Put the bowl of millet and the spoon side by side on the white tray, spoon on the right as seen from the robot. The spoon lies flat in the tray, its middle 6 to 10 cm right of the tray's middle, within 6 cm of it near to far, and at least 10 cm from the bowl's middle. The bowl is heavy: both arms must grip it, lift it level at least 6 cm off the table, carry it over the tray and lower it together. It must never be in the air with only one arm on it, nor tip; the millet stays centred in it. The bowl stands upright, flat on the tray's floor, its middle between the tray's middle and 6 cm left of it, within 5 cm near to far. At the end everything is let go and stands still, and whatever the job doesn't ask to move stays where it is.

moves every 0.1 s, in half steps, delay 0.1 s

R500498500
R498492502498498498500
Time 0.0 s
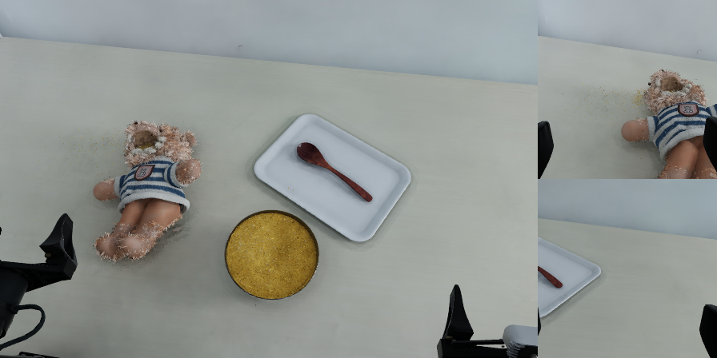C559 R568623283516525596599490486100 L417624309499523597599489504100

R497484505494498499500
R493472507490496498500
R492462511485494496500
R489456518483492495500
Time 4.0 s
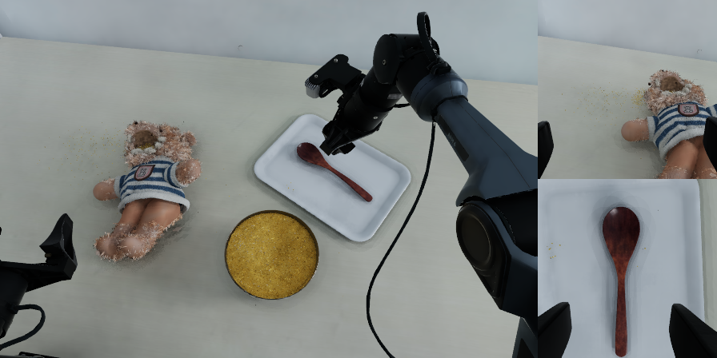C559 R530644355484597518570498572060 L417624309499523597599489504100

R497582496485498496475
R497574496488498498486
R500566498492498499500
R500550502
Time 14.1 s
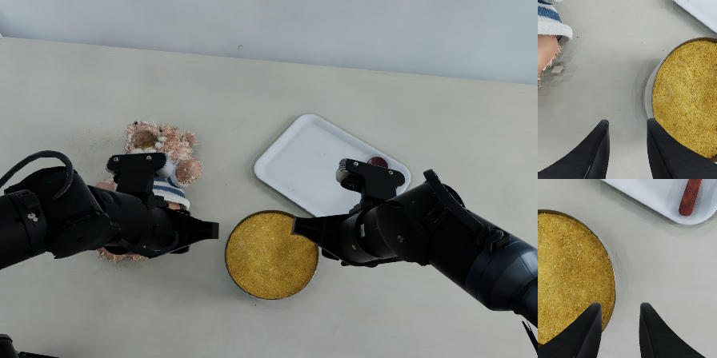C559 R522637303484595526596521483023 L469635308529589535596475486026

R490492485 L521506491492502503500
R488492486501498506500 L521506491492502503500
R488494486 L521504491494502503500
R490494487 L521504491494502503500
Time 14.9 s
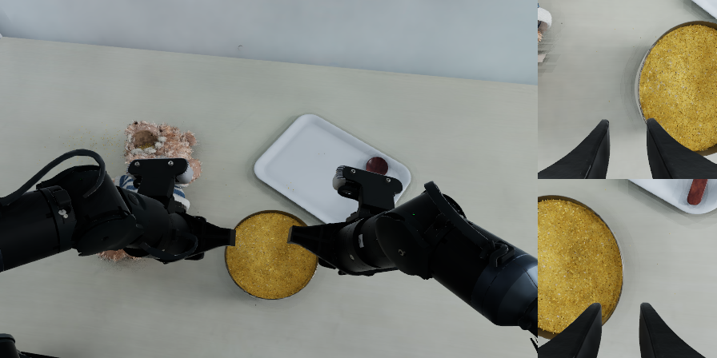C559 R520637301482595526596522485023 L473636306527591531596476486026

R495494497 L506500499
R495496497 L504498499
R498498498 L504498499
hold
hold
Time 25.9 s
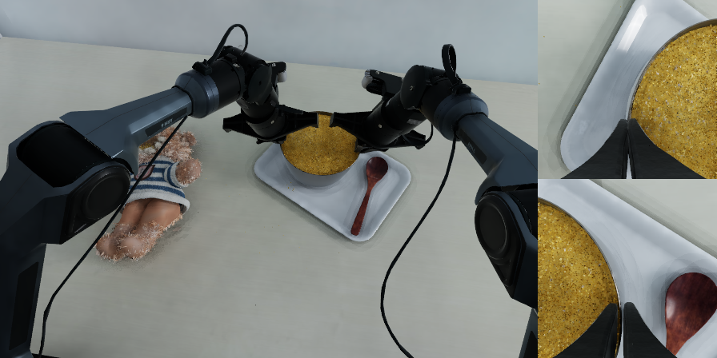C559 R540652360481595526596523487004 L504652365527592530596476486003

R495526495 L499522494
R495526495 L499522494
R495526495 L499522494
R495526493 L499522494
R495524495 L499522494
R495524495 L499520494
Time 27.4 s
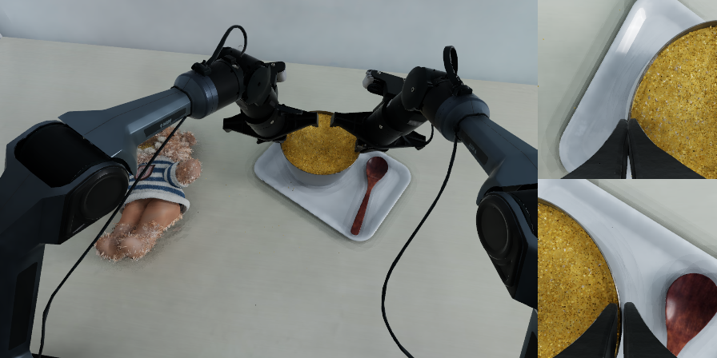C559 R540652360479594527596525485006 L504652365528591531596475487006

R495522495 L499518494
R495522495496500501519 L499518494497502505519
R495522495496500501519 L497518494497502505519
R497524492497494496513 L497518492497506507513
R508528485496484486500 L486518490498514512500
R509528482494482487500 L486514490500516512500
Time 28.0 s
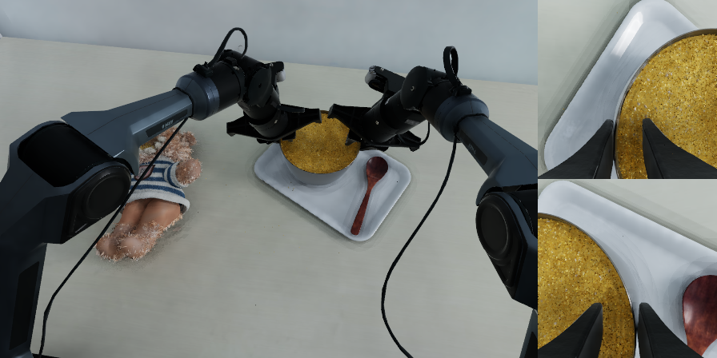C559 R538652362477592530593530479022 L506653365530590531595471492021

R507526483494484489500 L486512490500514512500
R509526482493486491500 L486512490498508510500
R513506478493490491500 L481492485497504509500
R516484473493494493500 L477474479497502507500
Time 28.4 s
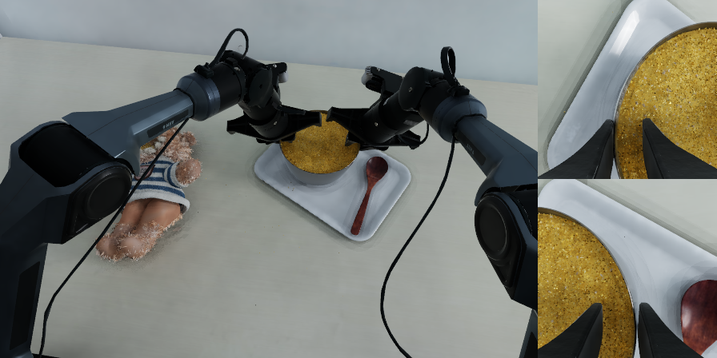C559 R537652361478593530595527485022 L506652365529590531595473487021

R528454469493498497500 L464446479497502507500
R542424471 L453420483
R560404485500500498500 L443400509
R576396496504502497500 L433392526
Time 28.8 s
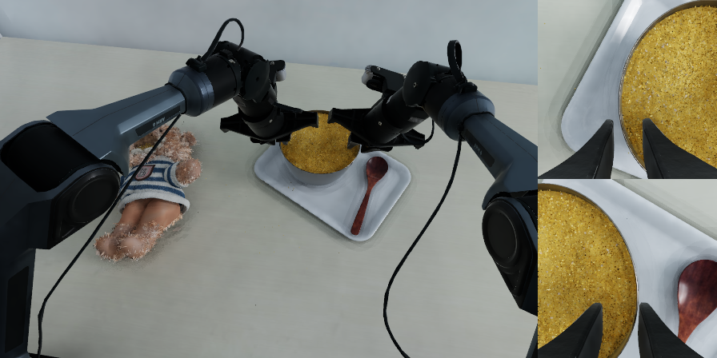C559 R539645357477594526595527486022 L502645361527592527596477485021

R580410504506502497500 L436402534
R573424503506502497500 L442414533
R555452500 L461442522
R538472496 L477462512
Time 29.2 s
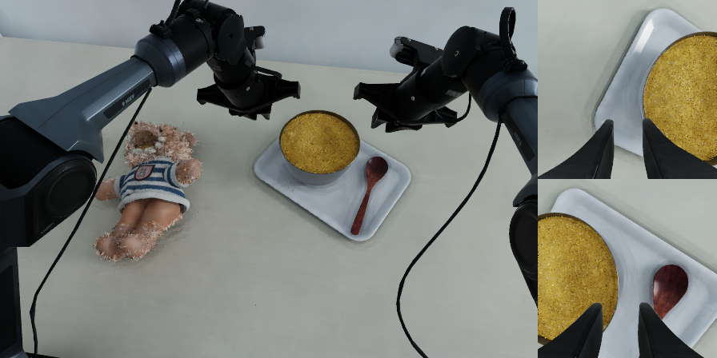C559 R547633359477593530595527488022 L494633365526592528596477485021

R528482496 L487474508
R524486496 L489478508
R524486496 L489478510503496495500
R524486498 L489480510
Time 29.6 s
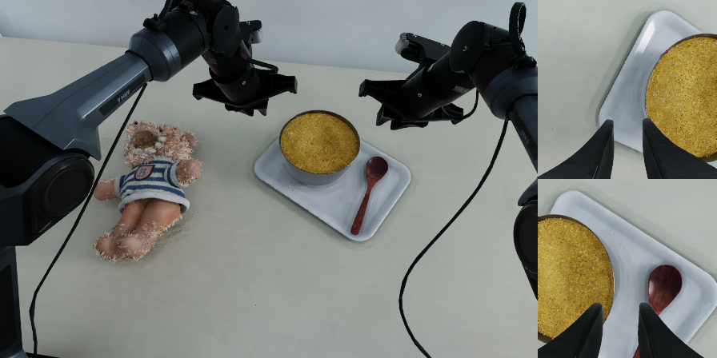C559 R548632358478593529595527487022 L494632365527592527596477485021

R522488499 L491482507
R514492500 L493486505
R508496499 L497492505
hold
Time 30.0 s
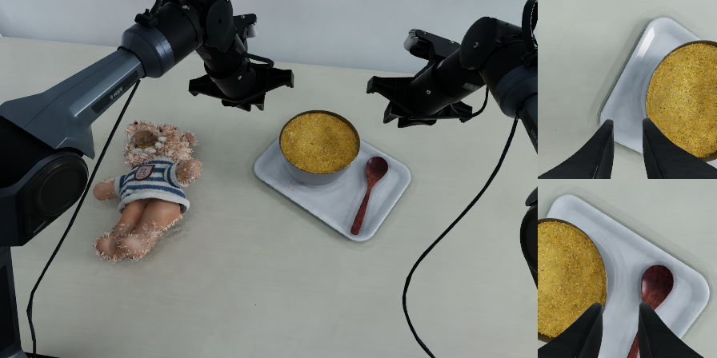C559 R550631358478593530595527486022 L492630366527592529596476486021

hold
hold
hold
hold
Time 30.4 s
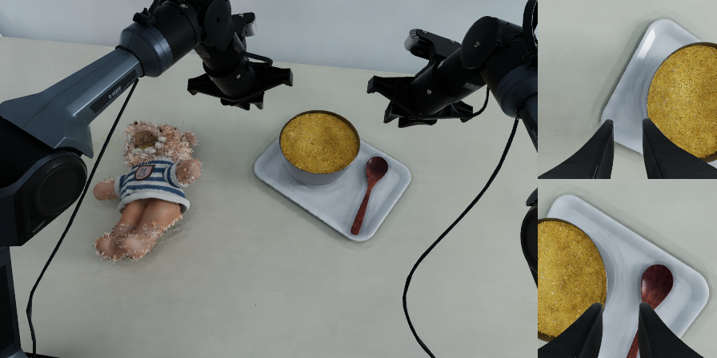C559 R550631358478593530595527486022 L492630366527592529596476486021

hold
hold
hold
hold
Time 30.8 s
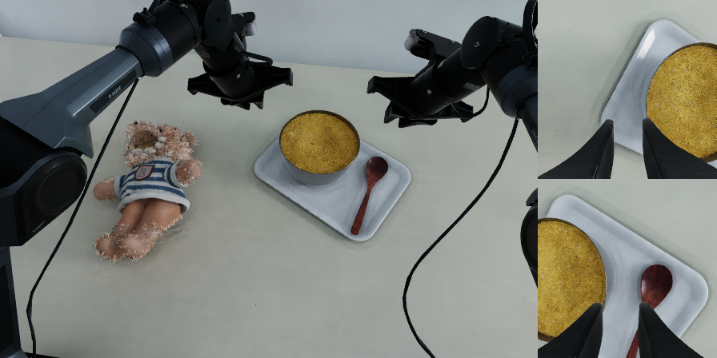C559 R550631358478593530595527487022 L492630366528592529596475486021

hold
hold
hold
hold
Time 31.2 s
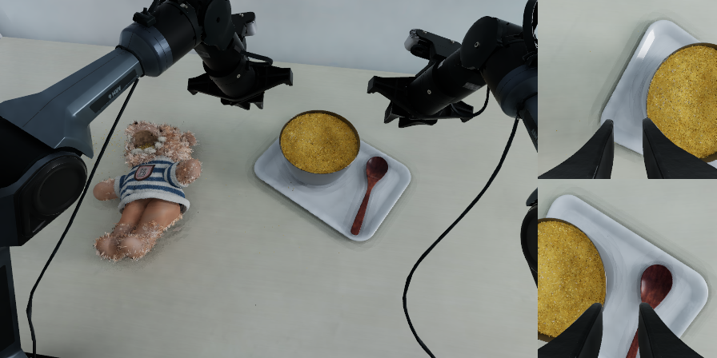C559 R550631358478593530595527486022 L492630366528592529596475486021

done
